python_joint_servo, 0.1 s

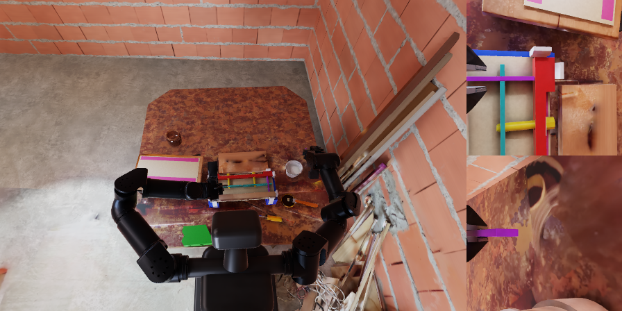R joints -51 -45 43 -58 119 -49 5, 638 -447 66, 64 -3 -77, 3 100 -2, 6. L joints -94 43 -114 -126 149 -3 71, 390 86 131, 34 1 -94, 2 -100 0, 17. Camera -90 4 1328, 49 -1 -87, -4 -100 -1
right.servo_j([-0.886, -0.777, 0.742, -1.018, 2.071, -0.859, 0.084])
right.gripper.move(0.006)
left.servo_j([-1.648, 0.742, -1.990, -2.199, 2.594, -0.049, 1.233])
left.gripper.move(0.017)

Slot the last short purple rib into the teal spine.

right.servo_j([-0.866, -0.838, 0.745, -1.207, 2.051, -0.933, 0.157])
right.gripper.move(0.000)
left.gripper.move(0.018)
